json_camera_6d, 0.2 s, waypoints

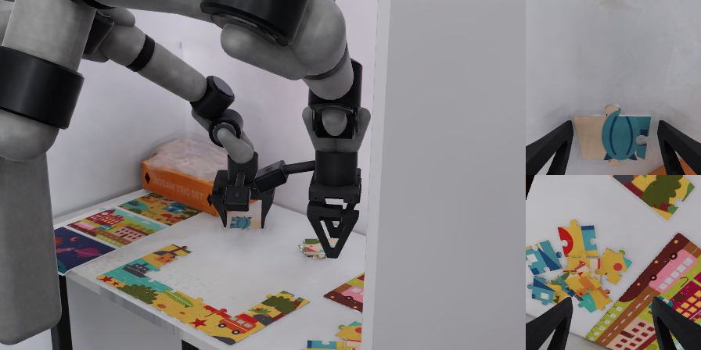R 99 90 1120, 1 94 34, 15 -34 93, 64. L -36 87 1520, 1 91 42, -100 -3 8, 67. Camera 619, 0 -94 -35
{"right": {"position": [0.099, 0.090, 1.120], "rotation": [-0.989, -0.045, 0.141, 0.148, -0.337, 0.930], "gripper": 0.064}, "left": {"position": [-0.036, 0.087, 1.520], "rotation": [-0.088, 0.415, -0.906, -0.996, -0.031, 0.083], "gripper": 0.067}}

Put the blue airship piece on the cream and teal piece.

{"right": {"position": [0.099, 0.090, 1.119], "rotation": [-0.989, -0.045, 0.141, 0.148, -0.337, 0.930], "gripper": 0.064}, "left": {"position": [-0.035, 0.093, 1.520], "rotation": [-0.084, 0.407, -0.909, -0.996, -0.022, 0.081], "gripper": 0.058}}
